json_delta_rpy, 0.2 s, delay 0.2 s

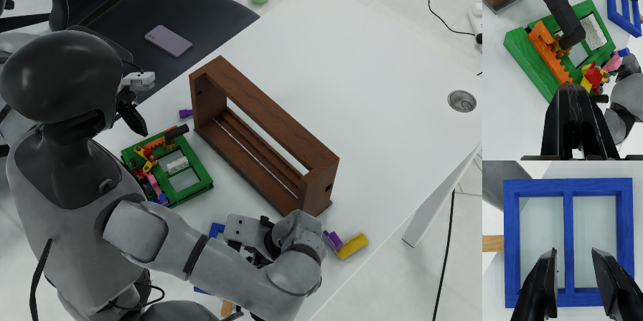R 165 -169 38, -25 44 -86, 86 51 1, 31. L 215 169 58, 2 -78 -63, -71 -46 54, 0. Camera -168 -475 1054, 40 38 -84, 69 -72 0

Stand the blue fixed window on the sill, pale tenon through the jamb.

{"right": {"position": {"x": -0.5, "y": 0.6, "z": -2.3}, "grip": 0.40}}
